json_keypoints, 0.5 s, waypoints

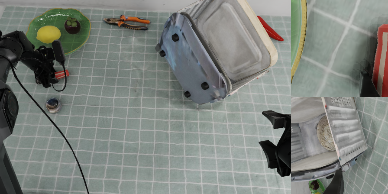R 235 -255 212, 78 20 -60, -58 -13 -80, 76. L 480 372 16, 17 -14 -98, -91 -39 -10, 32. Camera 4 18 759, 48 3 -87, 6 -100 0
{"right": {"points": [141.6, -278.2, 284.0, 263.1, -248.5, 251.2, 207.0, -260.9, 173.7]}, "left": {"points": [459.8, 388.5, 133.3, 456.3, 361.7, 13.5, 504.2, 382.3, 18.9]}}

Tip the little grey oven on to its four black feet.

{"right": {"points": [144.8, -277.7, 286.1, 265.7, -248.1, 251.8, 209.1, -259.2, 175.6]}, "left": {"points": [461.7, 387.6, 134.4, 454.1, 357.6, 14.3, 511.9, 382.5, 21.1]}}
